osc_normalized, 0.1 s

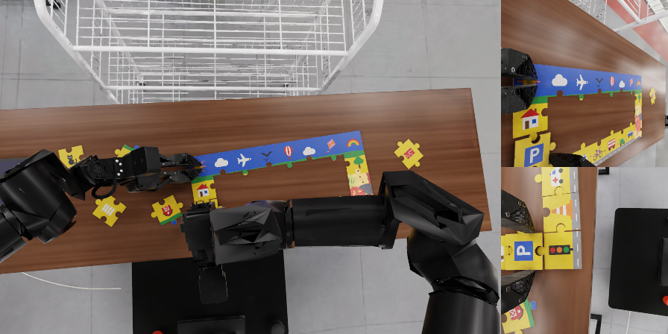R 295 -15 60, 9 -1 -100, -7 100 -2, 50. L 410 4 59, 8 -77 -63, -99 -10 -1, 6. Camera 301 -30 929, 12 -10 -99, -7 -99 9

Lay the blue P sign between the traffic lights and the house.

[0.000, -0.001, -0.007, 0.000, 0.000, 0.000, 0.20, 0.000, 0.000, 0.000, 0.000, 0.000, 0.000, 0.90]
